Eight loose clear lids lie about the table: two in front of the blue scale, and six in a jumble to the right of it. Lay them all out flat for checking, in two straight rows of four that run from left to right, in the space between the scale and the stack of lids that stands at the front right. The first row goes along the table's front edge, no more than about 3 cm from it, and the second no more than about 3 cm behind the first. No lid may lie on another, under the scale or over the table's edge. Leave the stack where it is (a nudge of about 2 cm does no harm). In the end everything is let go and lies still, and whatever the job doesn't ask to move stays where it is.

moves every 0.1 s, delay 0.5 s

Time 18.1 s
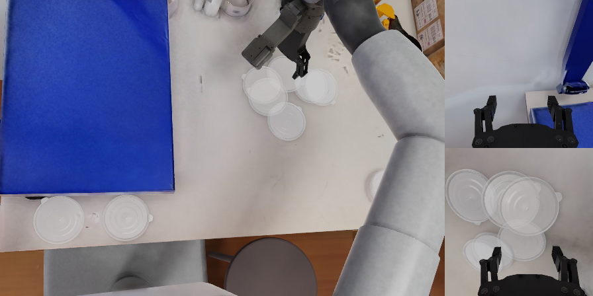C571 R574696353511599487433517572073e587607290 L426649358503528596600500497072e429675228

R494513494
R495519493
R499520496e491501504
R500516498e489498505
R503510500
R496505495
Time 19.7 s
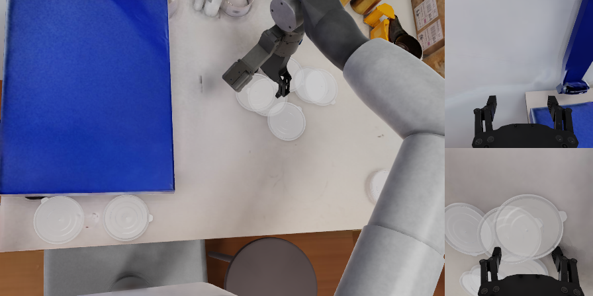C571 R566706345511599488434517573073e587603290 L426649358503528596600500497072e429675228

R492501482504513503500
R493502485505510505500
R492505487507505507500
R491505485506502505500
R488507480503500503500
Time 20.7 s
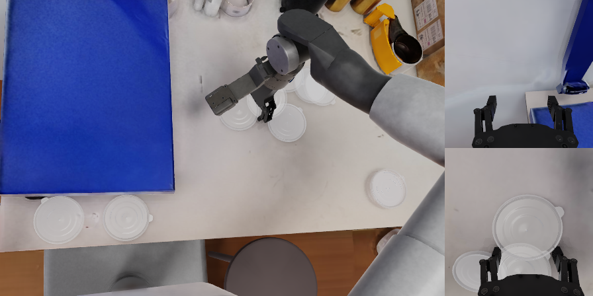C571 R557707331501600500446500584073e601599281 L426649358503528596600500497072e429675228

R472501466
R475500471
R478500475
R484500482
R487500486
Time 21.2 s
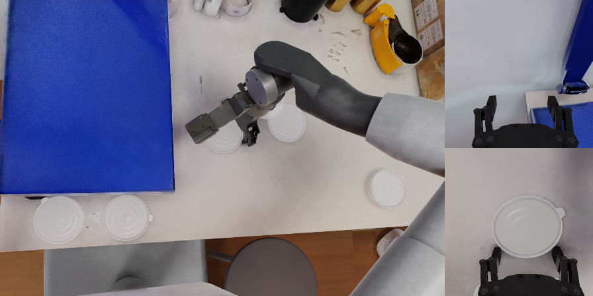C571 R548708318501600500447500584073e602600279 L426649358503528596600500497072e429675228

R493500493
R496501496
R498501499
R499500499
R499500499
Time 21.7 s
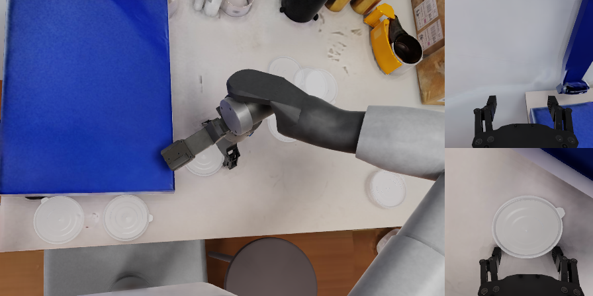C571 R538708306500600500446500584073e601601280 L426649358503528596600500497072e429675228

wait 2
R501498500
R503496501
R504491503
R504487504
R512487517500492500500
R520489530499484500500
R533490546500479498500
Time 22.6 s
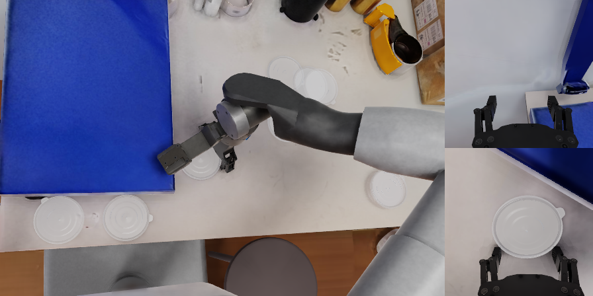C571 R537708305500600499446500584073e601601280 L426649358503528596600500497072e429675228

R538490553500474497500
R541492557500472496500
R541494558499472496500
R539496554500475497500
R536498549500477497500
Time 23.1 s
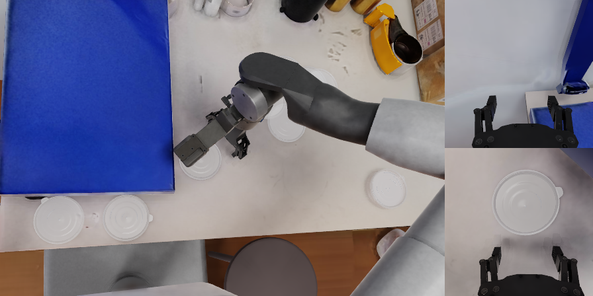C571 R543703313500600498432502573073e602598279 L426649358503528596600500497072e429675228

R529500537500482497500
R522501529500486498500
R512501515500493499500
R504500506
hold
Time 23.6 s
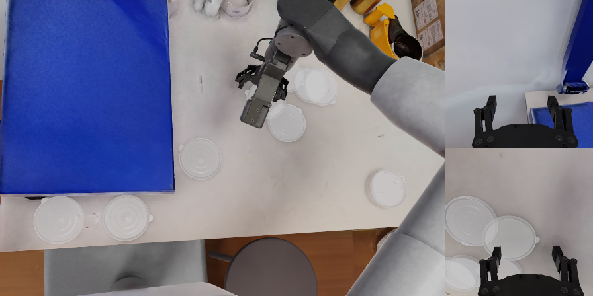C571 R562699339506600498404506529073e597596283 L426649358503528596600500497072e429675228

hold
hold
R500506496500505500500
R500512491500509500500
R502516491499506500500
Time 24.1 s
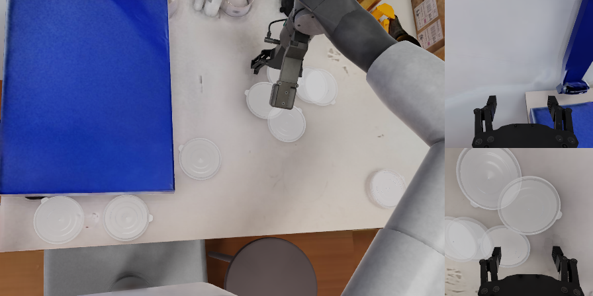C571 R569699349508600499401509512073e593598286 L426649358503528596600500497072e429675228

R503517495
R503514498
R501511498
R499505493
R496502486e510502494
R493501484501498503500e516502489
R488503485501496508500
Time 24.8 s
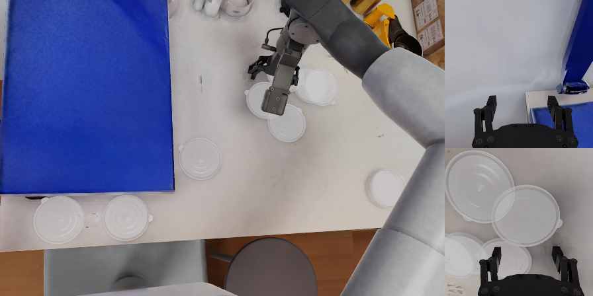C571 R569705347508600498402508521073e594600286 L426649358503528596600500497072e429675228

R487502485500492506500
R486501485500488503500
R484499485500487502500
R485499486500488501500
R486499486500491501500
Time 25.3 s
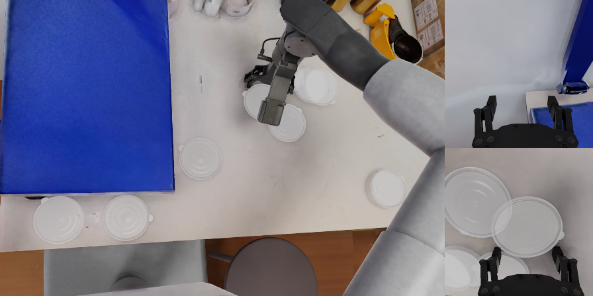C571 R567707342505600499402505519073e597602284 L426649358503528596600500497072e429675228

R487498484500494501500
R490498482501497500500
R492499480
R496500473
R498499467e517504484
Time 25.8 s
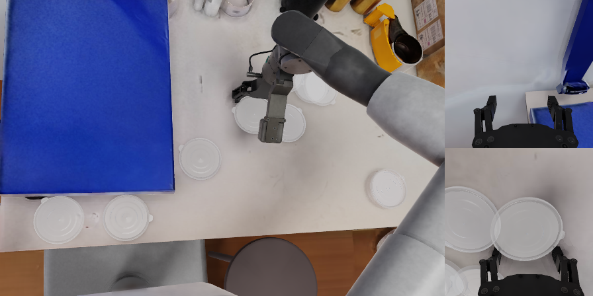C571 R559708334500600499400500499073e600601281 L426649358503528596600500497072e429675228

R499499466e518506483
R498500468
R499500475
R501500481
R501500491
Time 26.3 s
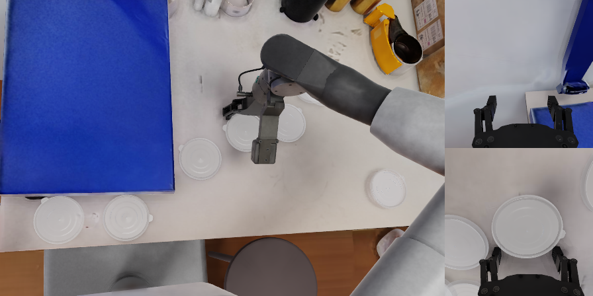C571 R555708324501600500400501496073e604601278 L426649358503528596600500497072e429675228

R501500497
hold
hold
hold
hold
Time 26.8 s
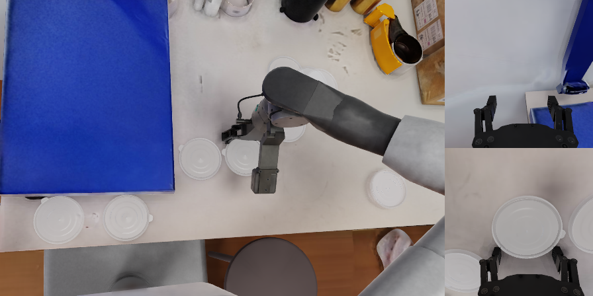C571 R554708311500600500400500495073e610602272 L426649358503528596600500497072e429675228

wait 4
R500498502
R500496504
R500491505
R499487506
R510486514500502501500
R522487521500504501500
R534487532501507500500
R539487536501508500500
R540491537501509500500
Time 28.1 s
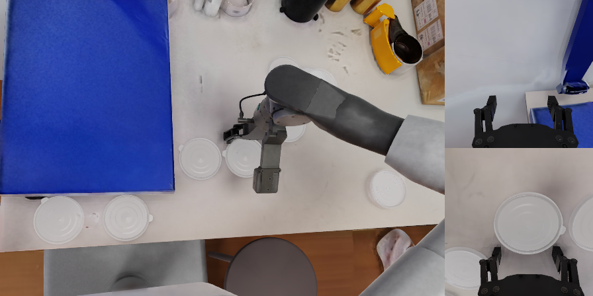C571 R555706312501600500400501495073e610601271 L426649358503528596600500497072e429675228

R537494534500508500500
R529497527500506500500e499507502
R522499521501505500500e499508502
R511501510500503501500
R504501503
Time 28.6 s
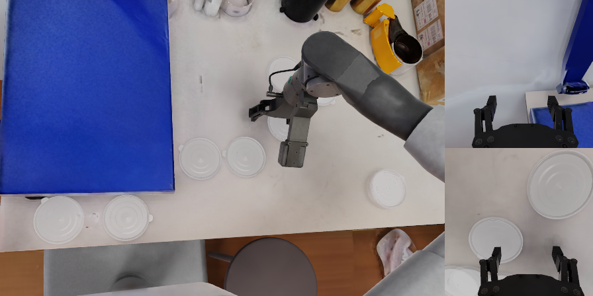C571 R569700324500600499400500504073e612600269 L426649358503528596600500497072e429675228

hold
R498501500
hold
hold
hold
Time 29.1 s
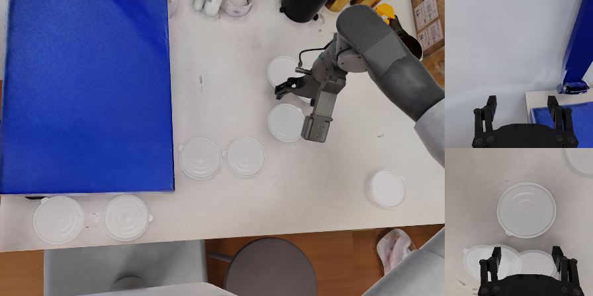C571 R581699334500600500401500513073e612601269 L426649358503528596600500497072e429675228

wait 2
R501503500500504500500
R503506500500508500500
R504512499500507500500
R503516498500504499500
R502517498
R501515499
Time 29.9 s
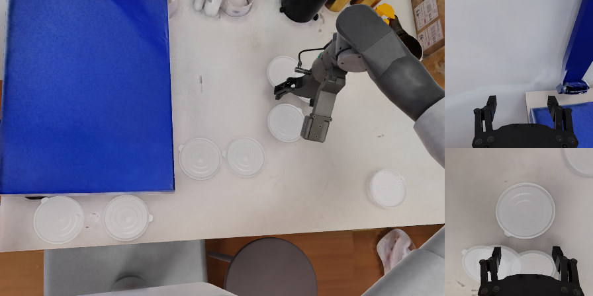C571 R581699334500600500401500514073e612602270 L426649358503528596600500497072e429675228

R502512499
R501510499
R501505491
R500502484
R502501474
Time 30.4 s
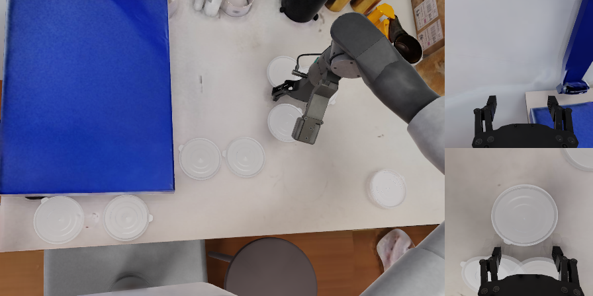C571 R581705334500600500402500521073e611603270 L426649358503528596600500497072e429675228

R503500470
R504500461
R503499455
R503499449e521506456
R503499447e520507453
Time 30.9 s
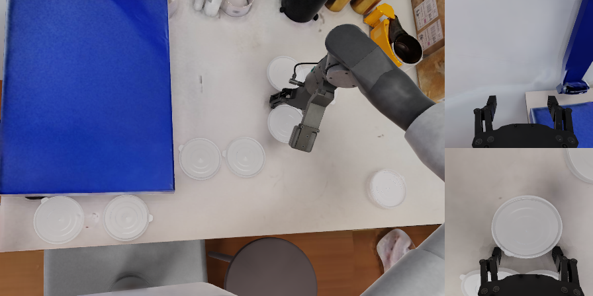C571 R581708330500600500402500521073e613605268 L426649358503528596600500497072e429675228

R502500450
R502500455
R502500462
R502501467
R501501476
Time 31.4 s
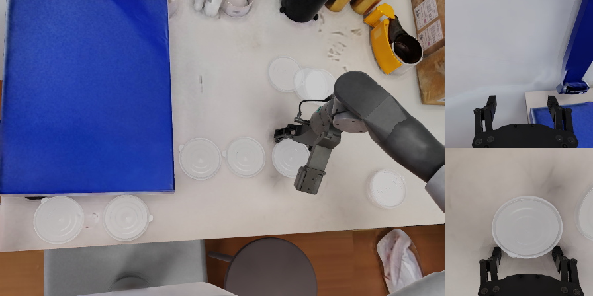C571 R584708309501600500402501521073e622605251 L426649358503528596600500497072e429675228

R501501481
R501500490
R501500495
hold
hold
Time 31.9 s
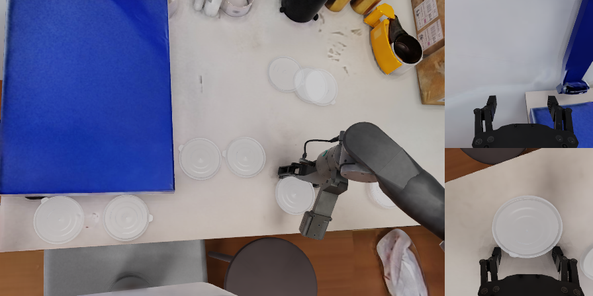C571 R585708290500600500402500521073e627606234 L426649358503528596600500497072e429675228

hold
R500498501
R501496503
R501491506
R501488507
R504489519501500501500
R507491531
